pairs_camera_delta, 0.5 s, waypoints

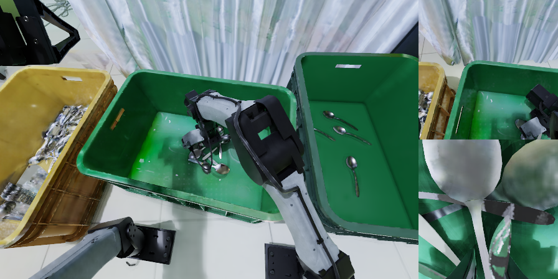R 3 17 691, 7 48 87, -42 -78 47, 20. L -249 -153 248, 10 -49 87, 99 5 -9, 98. Camera 653, -6 -47 -88

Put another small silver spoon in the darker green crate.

R: position x=-10 y=-9 z=-13 rotation rx=+0.4 ry=-0.9 rz=-0.7 grip=-2 | L: position x=+0 y=+0 z=+0 grip=+1
